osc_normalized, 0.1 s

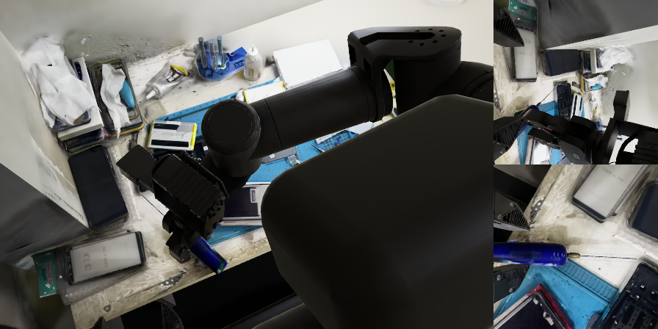R 253 121 53, -7 11 -99, 46 -88 -14, 43. L 163 236 170, 85 -14 -50, -17 -99 0, 85. Camera 64 102 862, 33 -14 -93, -39 -92 0

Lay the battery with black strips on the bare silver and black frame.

[0.117, 0.002, 0.014, 0.039, -0.047, 0.067, 0.13, 0.000, 0.000, 0.000, 0.000, 0.000, 0.000, -0.58]
